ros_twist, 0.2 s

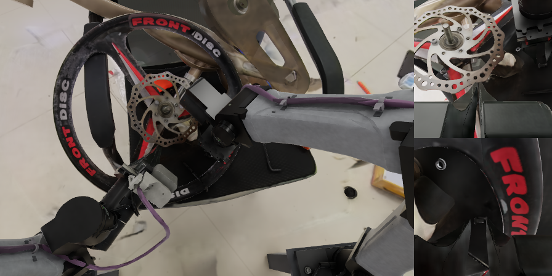R 283 -56 486, 33 -4 -94, -66 -73 -20, 19. L 251 66 584, 81 -59 -5, -53 -68 -51, 2. Camera 57 3 1044, 42 -8 -90, -9 -99 5

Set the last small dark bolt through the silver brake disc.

right_twist: {linear: {x: -0.004, y: 0.007, z: -0.023}, angular: {x: 0.00, y: 0.00, z: 0.00}}
right_gripper: {position: 0.018}
left_twist: {linear: {x: 0.000, y: 0.000, z: 0.000}, angular: {x: 0.00, y: 0.00, z: 0.00}}
left_gripper: {position: 0.002}
